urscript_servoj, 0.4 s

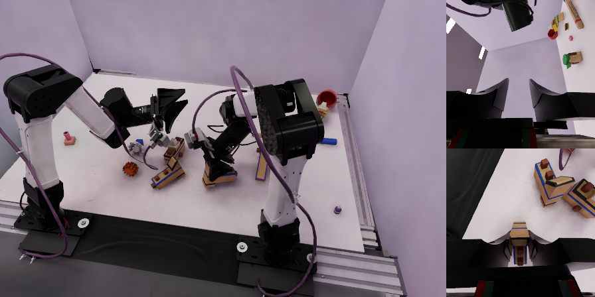R joints 28 98 60 -56 -44 -92, 196 -96 61, -37 60 -71, 87 49 -4, 31. L joints -28 108 37 84 48 97, 355 13 207, 25 -96 13, 32 -5 -95, 49. Camera -346 -219 727, 70 11 -71, 15 -99 0
servoj([0.4949, 1.7019, 1.0473, -0.9787, -0.7645, -1.6071]) # right
rq_move(170) # right
servoj([-0.4890, 1.8906, 0.6502, 1.4608, 0.8303, 1.7005]) # left
rq_move(121) # left

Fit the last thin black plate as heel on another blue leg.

servoj([0.4928, 1.7256, 1.0276, -0.9320, -0.7639, -1.6072]) # right
rq_move(201) # right
rq_move(120) # left
